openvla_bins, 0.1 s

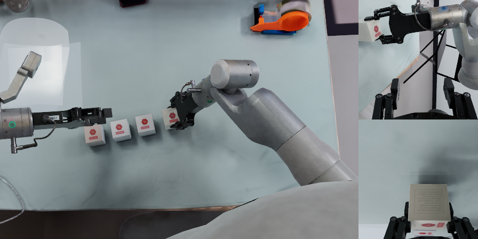R -13 -8 970, -48 33 81, 21 94 -26, 39. L -162 -6 788, 91 -7 41, 39 -22 -90, 54. Camera 985, 0 -27 -96

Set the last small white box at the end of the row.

127 129 130 128 128 128 0 128 128 128 128 128 128 199
